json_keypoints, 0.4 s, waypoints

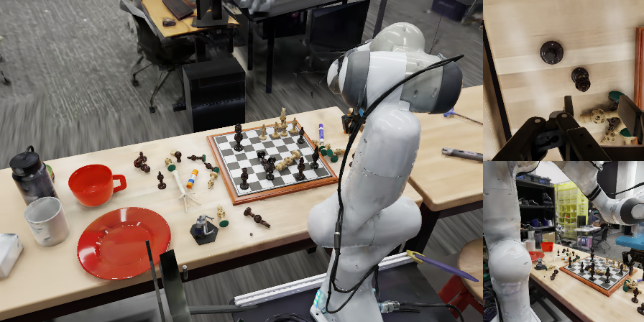R 429 -264 127, -2 -1 -100, 10 99 -1, 50. Camera -514 458 965, 73 -24 -64, -31 -95 0
{"arm": {"points": [431.1, -262.9, 246.5, 425.1, -298.6, 126.9, 432.3, -228.8, 126.2]}}

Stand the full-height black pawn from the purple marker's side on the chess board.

{"arm": {"points": [433.6, -266.7, 164.3, 430.2, -302.2, 44.4, 436.6, -232.3, 44.1]}}
